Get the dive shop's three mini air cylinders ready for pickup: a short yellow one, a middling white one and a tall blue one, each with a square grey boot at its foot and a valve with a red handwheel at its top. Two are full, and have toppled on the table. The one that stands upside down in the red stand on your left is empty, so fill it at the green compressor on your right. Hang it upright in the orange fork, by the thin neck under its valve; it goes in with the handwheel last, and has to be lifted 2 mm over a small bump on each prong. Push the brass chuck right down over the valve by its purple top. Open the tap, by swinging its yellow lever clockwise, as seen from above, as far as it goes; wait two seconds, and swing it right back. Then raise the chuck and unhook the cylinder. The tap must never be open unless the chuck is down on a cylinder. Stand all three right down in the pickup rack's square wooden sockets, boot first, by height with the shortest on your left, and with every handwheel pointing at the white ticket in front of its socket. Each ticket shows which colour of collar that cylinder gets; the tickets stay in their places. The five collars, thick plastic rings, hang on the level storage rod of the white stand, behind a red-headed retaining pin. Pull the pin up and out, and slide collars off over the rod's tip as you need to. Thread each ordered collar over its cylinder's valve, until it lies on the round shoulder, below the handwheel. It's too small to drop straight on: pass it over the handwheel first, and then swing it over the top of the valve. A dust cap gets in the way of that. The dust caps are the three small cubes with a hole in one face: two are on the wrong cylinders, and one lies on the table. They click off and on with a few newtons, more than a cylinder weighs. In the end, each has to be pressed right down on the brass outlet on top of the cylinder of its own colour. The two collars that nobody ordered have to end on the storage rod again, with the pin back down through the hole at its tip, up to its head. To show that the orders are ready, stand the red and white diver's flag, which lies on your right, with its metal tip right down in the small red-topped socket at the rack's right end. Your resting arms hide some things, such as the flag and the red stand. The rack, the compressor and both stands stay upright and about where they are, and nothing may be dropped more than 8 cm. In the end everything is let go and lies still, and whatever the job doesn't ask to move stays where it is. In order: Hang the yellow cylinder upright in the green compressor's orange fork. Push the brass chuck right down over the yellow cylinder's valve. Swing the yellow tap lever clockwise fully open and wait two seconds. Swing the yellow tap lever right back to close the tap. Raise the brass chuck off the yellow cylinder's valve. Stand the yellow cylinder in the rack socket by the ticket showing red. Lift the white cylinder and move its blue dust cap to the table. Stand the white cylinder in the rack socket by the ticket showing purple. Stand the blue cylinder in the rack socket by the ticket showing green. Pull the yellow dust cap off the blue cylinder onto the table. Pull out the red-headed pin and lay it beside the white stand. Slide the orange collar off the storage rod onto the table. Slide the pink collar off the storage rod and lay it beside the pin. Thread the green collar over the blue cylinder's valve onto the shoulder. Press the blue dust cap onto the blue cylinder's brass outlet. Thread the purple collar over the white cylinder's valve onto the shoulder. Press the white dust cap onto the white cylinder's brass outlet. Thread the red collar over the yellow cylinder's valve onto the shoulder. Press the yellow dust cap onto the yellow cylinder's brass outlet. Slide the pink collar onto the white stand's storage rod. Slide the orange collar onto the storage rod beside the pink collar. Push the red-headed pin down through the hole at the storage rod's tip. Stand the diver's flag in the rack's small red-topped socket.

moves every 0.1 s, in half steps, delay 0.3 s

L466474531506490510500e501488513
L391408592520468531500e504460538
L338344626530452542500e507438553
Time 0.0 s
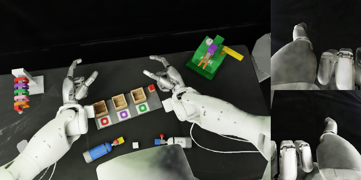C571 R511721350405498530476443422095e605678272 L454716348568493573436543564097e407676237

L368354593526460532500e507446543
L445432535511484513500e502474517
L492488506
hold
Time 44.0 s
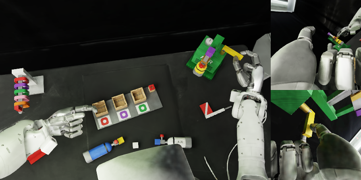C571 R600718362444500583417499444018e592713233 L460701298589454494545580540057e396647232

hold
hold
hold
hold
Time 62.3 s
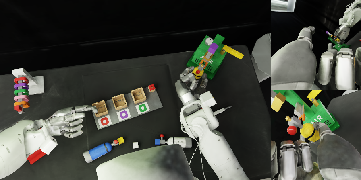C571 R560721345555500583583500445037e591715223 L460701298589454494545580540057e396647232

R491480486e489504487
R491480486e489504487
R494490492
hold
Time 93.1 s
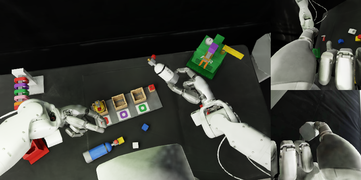C571 R527709331406524524471480407040e624683243 L470709289586520453504589546039e393650226

R384448369551420475490e473492557
R411472367550422468490e473486557
R441494380549430464490e473482555
R467510400545442463490e474478550
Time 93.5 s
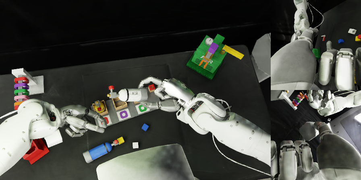C571 R499695306410538480527515405040e619682253 L470709289586520453504589546039e393650226

R486518427538454466490e479478540
R496518452529466472490e483480531
R499512475516482483490e490488518
R500504492505494495490e497496505
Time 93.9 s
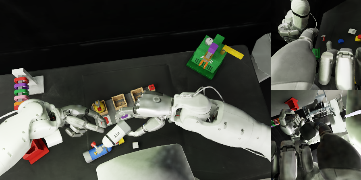C571 R491696285439570463571528435040e615679263 L470709289586520453504589546039e393650226

hold
hold
hold
hold
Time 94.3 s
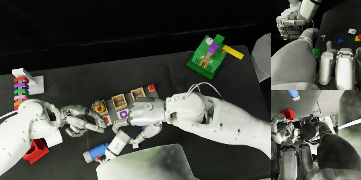C571 R491698281447576463578527443040e612677267 L470709289586520453504589546039e393650226

R496512518508498494490e489496512
R485536556524496477490e462488541
R479546583537496465490e444476559
R484532570529498470490e453476547
R493510531513498487490e477490519
R497500505
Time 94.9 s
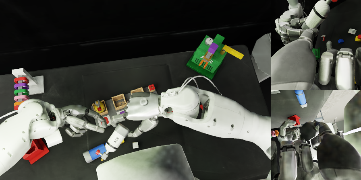C571 R489704292460588476583523449040e608675272 L470709289586520453504589546039e393650226

hold
hold
hold
L500500500500500500517
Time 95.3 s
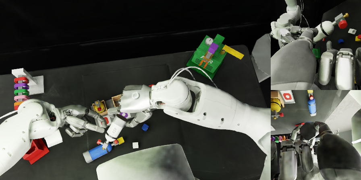C571 R488706296466592480585521451040e603673276 L470709289586520453504589546039e393650226

L500500500500500500517
L500500500500500500509
hold
hold
hold
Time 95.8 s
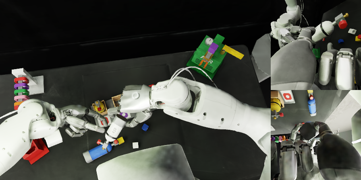C571 R488706296466592480585521451040e603673276 L470709289586520453504589546055e393650226

hold
L505502497
L512504492
L512504492500500498500
L507502495
L507502495
L510504494
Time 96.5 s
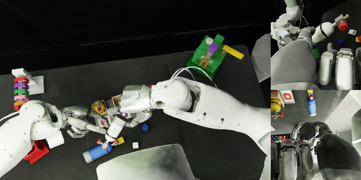C571 R488706296466592480585521451040e603673276 L472709287586519453505589546055e393650225

L510504494502500498500
L507502495e501490504
L505502497e503488507
L507500497
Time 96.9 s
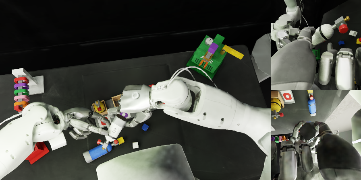C571 R488706296466592480585521451040e603673276 L474710286586519453506588547055e393650226

L507502495
L507502497
L505502497
L505502495
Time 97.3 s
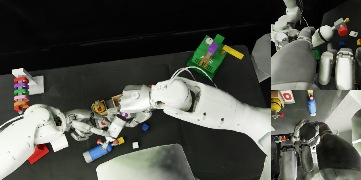C571 R488706296466592480585521451040e603673276 L475710286586519453506588547055e393649226

L507502495
L507500497
L504500499
L505502497
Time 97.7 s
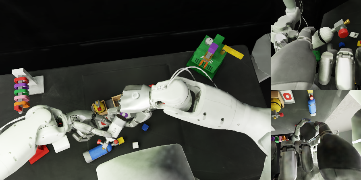C571 R488706296466592480585521451040e603673276 L476711285586519453506588547055e393649226

L505502497
L505502497
L505502497
L505500497
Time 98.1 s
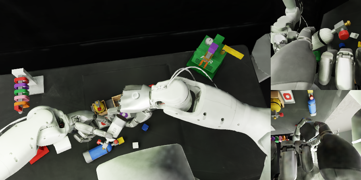C571 R488706296466592480585521451040e603673276 L477711284586519453506588547055e393649226

L502500498500500500460
L500500500500500500460
L500500500500500500466e503492505
L500500500500500500466
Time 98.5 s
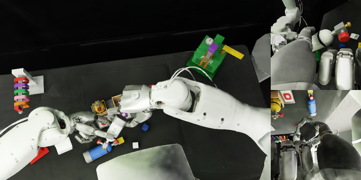C571 R488706296466592480585521451040e603673276 L478711284586519453506588547037e393649226

L500500500500500500466
hold
hold
hold
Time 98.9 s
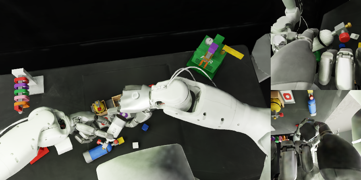C571 R488706296466592480584521451040e603673276 L478711284586519453506588547037e393649226

hold
hold
R500500500500500500523
R500500500500500500523
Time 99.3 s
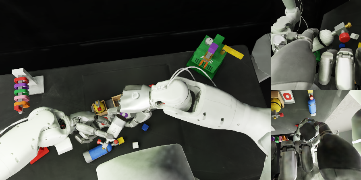C571 R488706296466592480584521451040e603673276 L478711284586519454506588547037e393648226

R500500500500500500520
hold
hold
hold
